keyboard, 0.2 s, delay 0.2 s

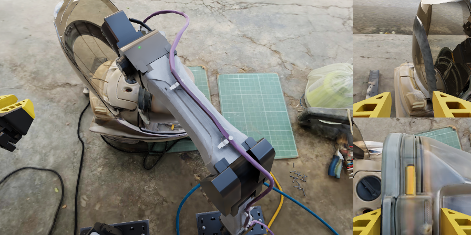R -68 473 325, 2 85 52, 99 5 -12, 48. L -326 364 177, 35 24 91, 93 -16 -32, 36. Camera 823, 0 93 37, 100 0 0

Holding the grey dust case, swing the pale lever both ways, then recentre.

R> x44
